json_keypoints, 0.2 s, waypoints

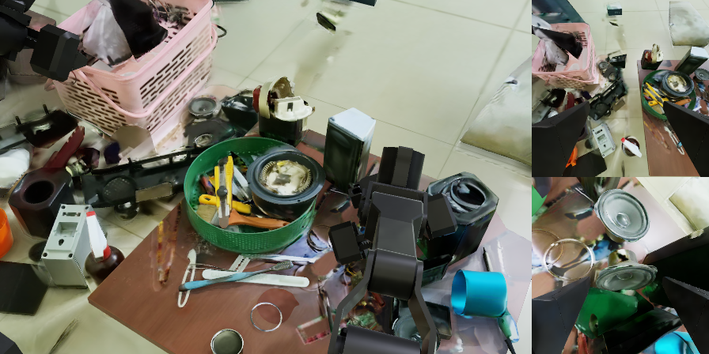R 522 -177 59, 58 8 -81, 58 -74 34, 85. L 341 305 345, 73 0 -68, 1 -100 0, 86. Camera -63 -294 769, 59 37 -72, 53 -85 0
{"right": {"points": [452.1, -186.5, 155.7, 491.9, -138.2, 40.6, 552.4, -216.0, 76.8]}, "left": {"points": [253.2, 304.5, 426.8, 341.1, 251.6, 345.1, 340.5, 357.6, 344.5]}}

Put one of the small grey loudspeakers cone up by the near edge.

{"right": {"points": [455.0, -186.5, 152.8, 494.5, -137.9, 37.7, 555.6, -215.3, 74.0]}, "left": {"points": [253.1, 304.5, 426.9, 341.2, 251.7, 345.2, 340.4, 357.7, 344.7]}}
